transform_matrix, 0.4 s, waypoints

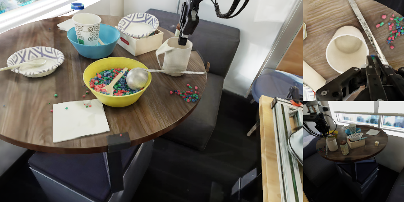R 456 -21 133, 1 2 -100, -37 93 1, 4. Camera 362 524 382, 21 -71 -67, -92 -37 10
matrix: -0.931 -0.366 0.013 0.456 -0.365 0.931 0.017 -0.021 -0.019 0.011 -1.000 0.133; gripper: 0.004

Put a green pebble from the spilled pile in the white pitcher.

matrix: -0.990 -0.138 -0.001 0.471 -0.138 0.990 0.000 -0.057 0.001 0.000 -1.000 0.111; gripper: 0.000
